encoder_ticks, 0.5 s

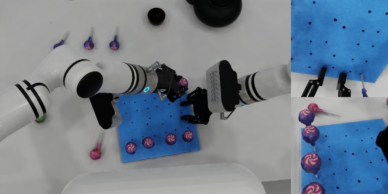R joints 27 95 -125 -64 -90 -53 100, 316 -101 24, 6 58 -81, 100 -10 1, 31. L joints -52 -110 135 65 -69 -38 -153, 368 -88 81, 20 -62 -76, 95 31 0, 23. Camera 103 20 774, 33 -3 -94, -8 -100 0
2358,3132,621,1321,1027,1450,3182,31,1452,794,3580,2784,1267,1613,312,23

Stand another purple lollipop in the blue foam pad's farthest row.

2358,3132,618,1325,1025,1449,3182,31,1453,789,3582,2774,1263,1618,321,12
